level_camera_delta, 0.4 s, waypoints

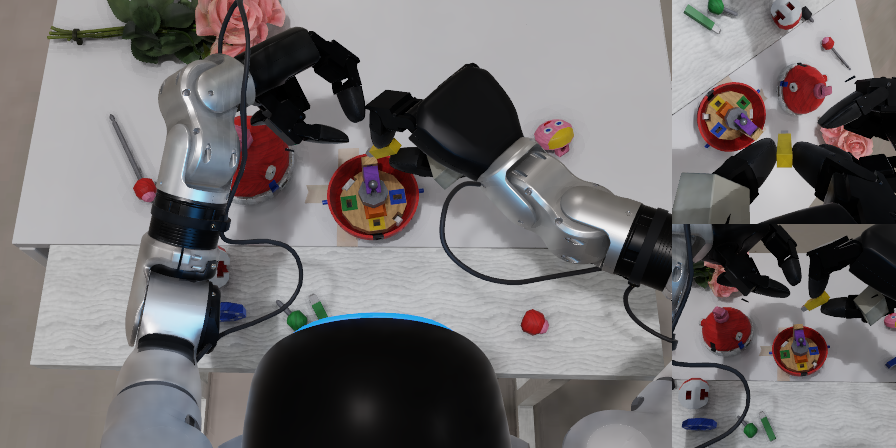R 13 643 318, -58 79 20, -66 -60 46, 9, tips -7 70 124, -11 87 122, -48 36 55. L -28 643 341, 73 49 -48, 48 15 87, 19, tips 17 71 123, 17 96 127, 51 47 52. Camera 845, -6 93 35, 100 6 0

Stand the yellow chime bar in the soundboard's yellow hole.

R500500500500500500491i500500500 L366436481536491515505t500501500i500499500
